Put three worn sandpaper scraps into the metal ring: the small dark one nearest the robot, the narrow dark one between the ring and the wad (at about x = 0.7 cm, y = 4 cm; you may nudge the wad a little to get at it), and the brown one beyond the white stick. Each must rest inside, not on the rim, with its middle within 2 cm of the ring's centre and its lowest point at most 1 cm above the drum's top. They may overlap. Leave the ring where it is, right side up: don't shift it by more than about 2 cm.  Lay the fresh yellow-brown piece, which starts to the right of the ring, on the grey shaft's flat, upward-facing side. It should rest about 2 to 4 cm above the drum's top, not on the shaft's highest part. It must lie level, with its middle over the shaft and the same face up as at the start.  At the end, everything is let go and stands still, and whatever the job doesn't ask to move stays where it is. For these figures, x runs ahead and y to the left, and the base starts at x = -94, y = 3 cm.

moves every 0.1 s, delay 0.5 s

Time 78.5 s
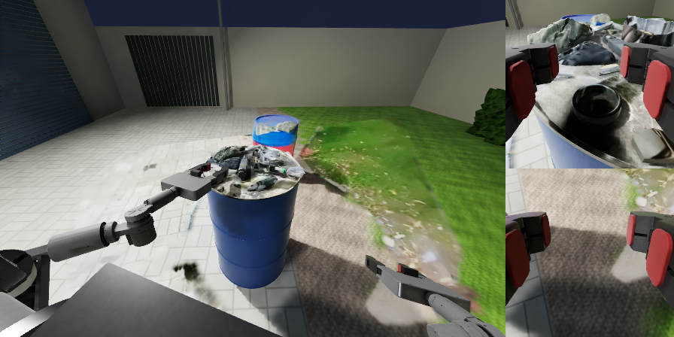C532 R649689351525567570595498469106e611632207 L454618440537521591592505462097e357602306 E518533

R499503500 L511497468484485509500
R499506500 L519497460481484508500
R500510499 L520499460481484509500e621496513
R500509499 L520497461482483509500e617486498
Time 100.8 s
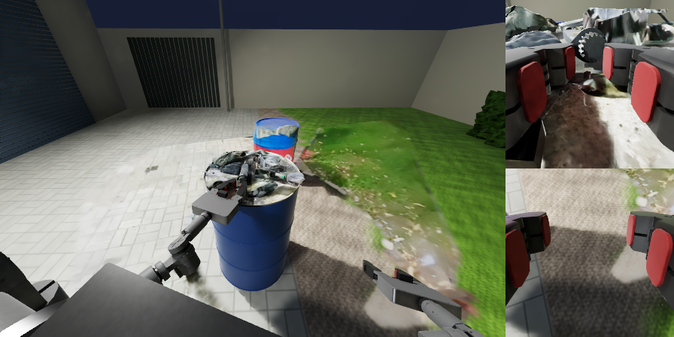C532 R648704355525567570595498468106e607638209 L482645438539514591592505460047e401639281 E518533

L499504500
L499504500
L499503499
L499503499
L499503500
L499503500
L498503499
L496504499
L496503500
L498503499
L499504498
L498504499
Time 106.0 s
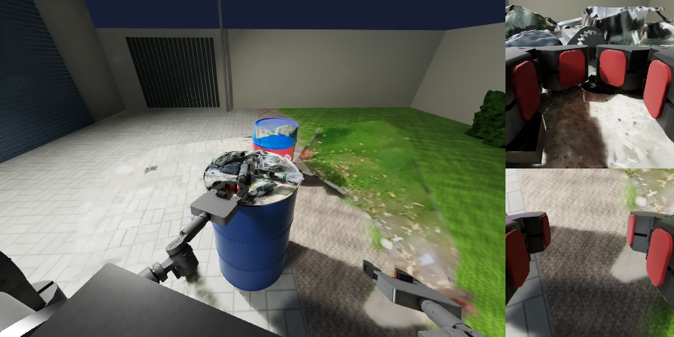C532 R648704355525567570595498468106e607638209 L481646437539515591591506460002e399639280 E518533

L499493500
L499486500
L499480500
L486483505
L473487509498500500499
L467493511497499501499
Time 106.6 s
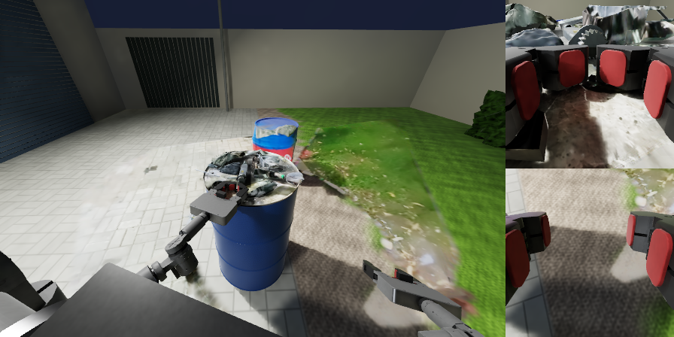C532 R648704355525567570595498468106e607638209 L480646437539516591592505460002e397639281 E518533

L467496510
L466497510498500501499
L467499510497500501499
L476503508
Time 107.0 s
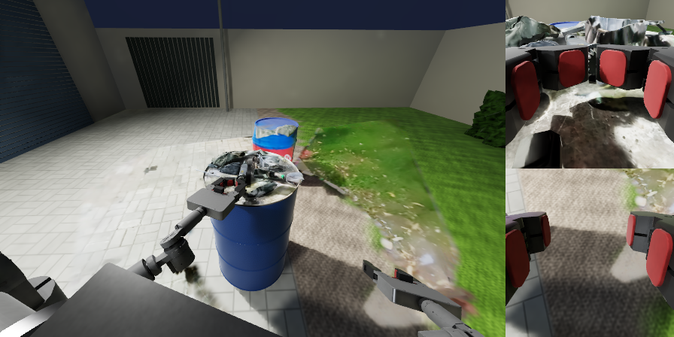C532 R648704355525567570595498468106e607638209 L476639438539516591592505460002e391637286 E518533

L487508504
L495505501
L499502500
hold
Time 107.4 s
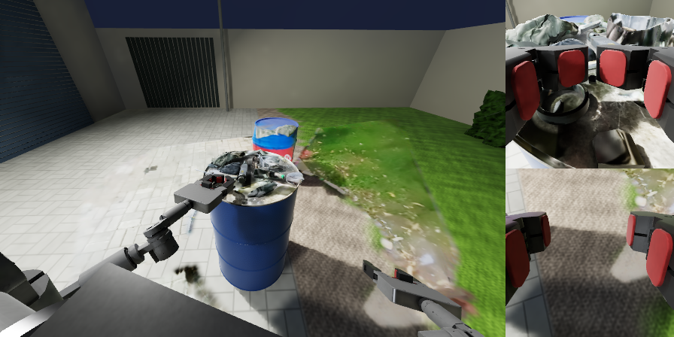C532 R648704355525567570595498468106e607638209 L461637443538520590592505461002e377632292 E518533

hold
L500498500500500500540
L500497500500500500540
L500492500500500500540
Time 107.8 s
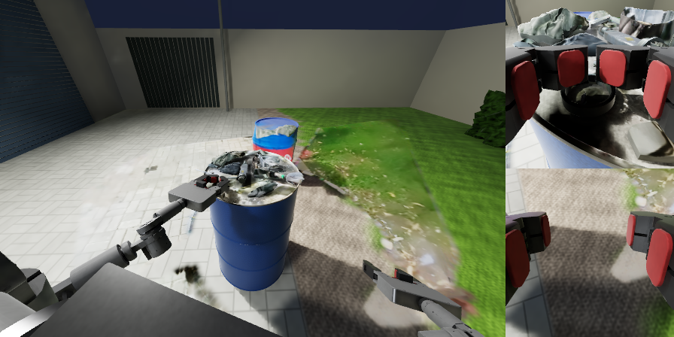C532 R648704355525567570595498468106e607638209 L456640445537522590592505461002e372630292 E518533

L500488500500500500540
L500483500500500500540
L500481500500500500527
L487488518494501506513
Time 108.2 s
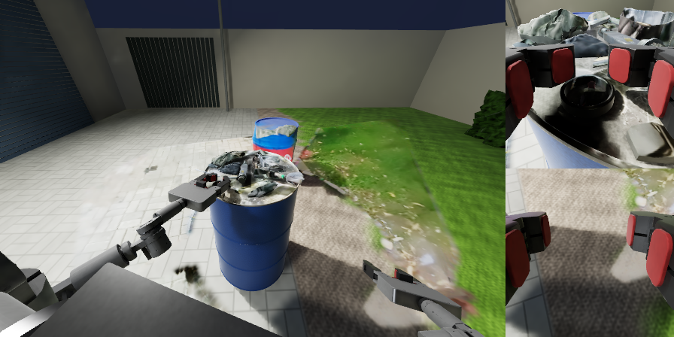C532 R648704355525567570595498468106e607638209 L456639445537521590592505461031e372630293 E518533

L474497535487502512500
L467497542486502514500
L467496542486502514500
L468496542486502514500
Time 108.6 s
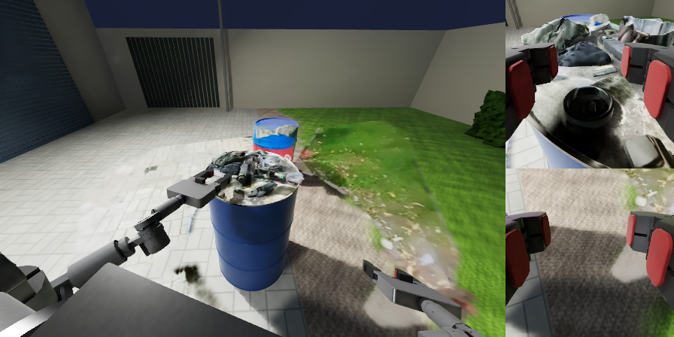C532 R648704355525567570595498468106e607638209 L455633445537521590592505461099e368625298 E518533

L469493542486502514500
L471493541486502513500
L475492540486503513500
L489491523492502507500
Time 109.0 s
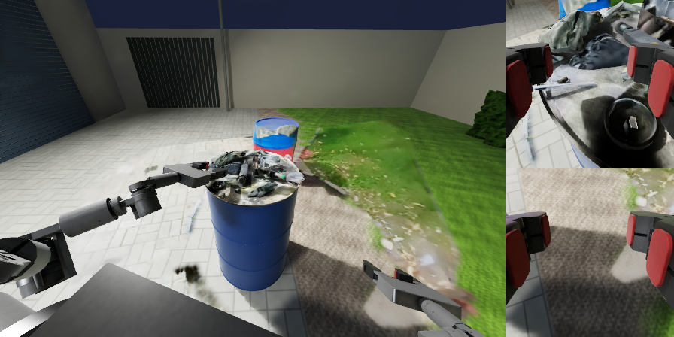C532 R648704355525567570595498468106e607638209 L446632459535542584589513456106e358599321 E518533

L503494504
L504500499e502504500
Le500505500
hold
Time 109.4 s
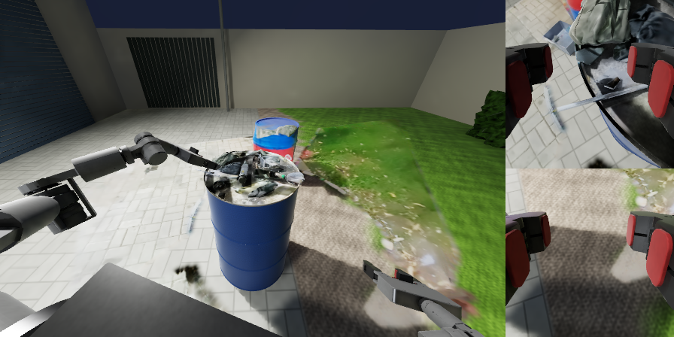C532 R648704355525567570595498468106e607638209 L430633478524566571583524450106e366572339 E518533

hold
hold
hold
hold
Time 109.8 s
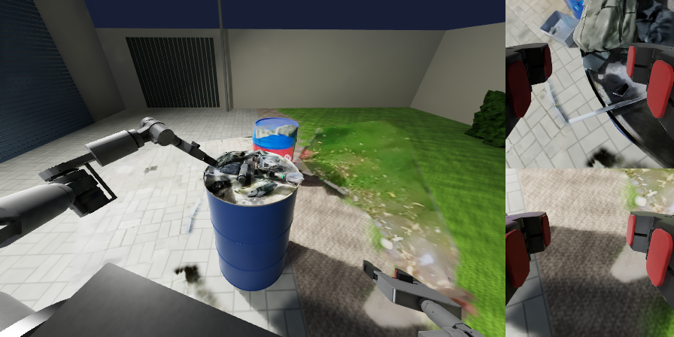C532 R648704355525567570595498468106e607638209 L430631481523570568582524448106e376566345 E518533

L489509499502500503500
L479518498504500506500
L486517498503500505500
L495511499e499514497
L499506500e502511499
L500506500
L500505500
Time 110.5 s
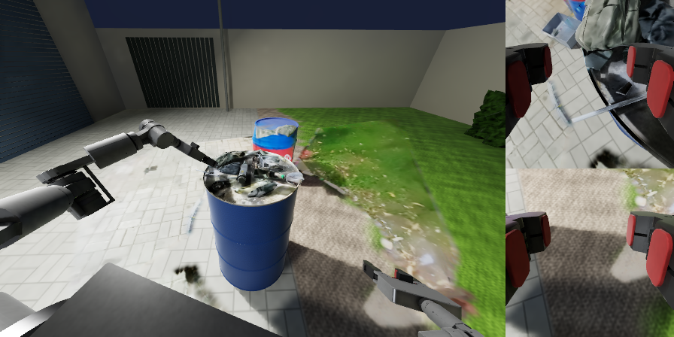C532 R648704355525567570595498468106e607638209 L428633481522569569581527448106e374568344 E518533

L500505500
L500504500
L500505499
L504503497500498500500
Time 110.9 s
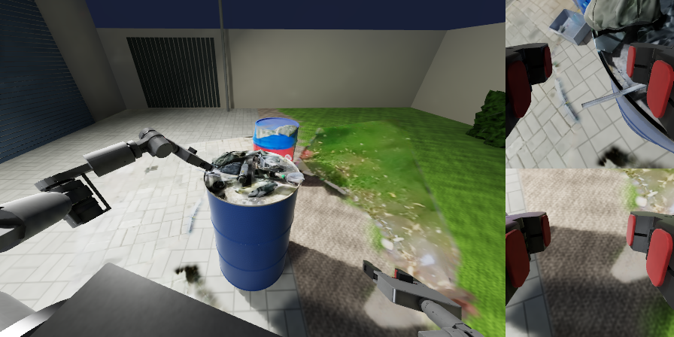C532 R648704355525567570595498468106e607638209 L424638480518569570580531449106e372572342 E518533

L507502495500496500500
L511502493500495500500
L515502492500494500500
L515502492500493501500e520512505
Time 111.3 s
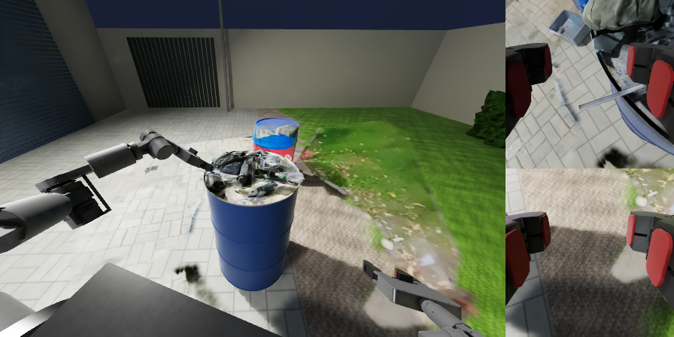C532 R648704355525567570595498468106e607638209 L425638481519568571581531449106e372573342 E518533

L516501492500493501500e523512505
L516502491499493501500
L516502491499493500500
L516501490500493500500
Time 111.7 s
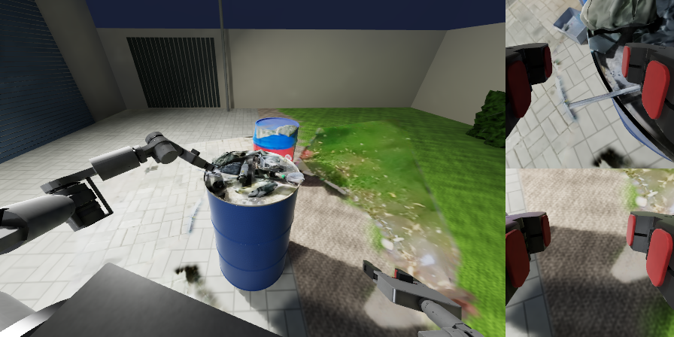C532 R648704355525567570595498468106e607638209 L428639479514568572584530455105e374575343 E518533

L515501489500493501500
L515501487500494501500
L514501484500494500500e525514500
L511501482500493500500e525515499
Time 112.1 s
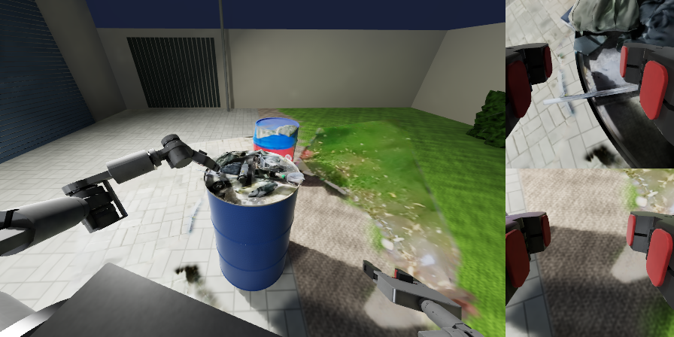C532 R648704355525567570595498468106e607638209 L435639475506568573589530465103e383579345 E518533

L510502481499493501500
L509501481499493501500
L509501481500493500500
L505501488500497500500e515510497
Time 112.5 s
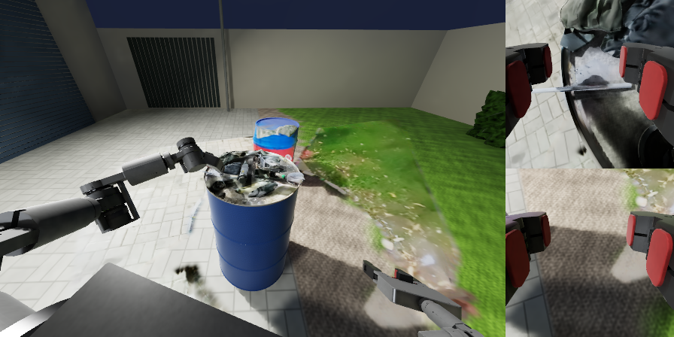C532 R648704355525567570595498468106e607638209 L441639470498568574592530474104e392581346 E518533

L501500496e508508497
hold
L500499499
L500498500
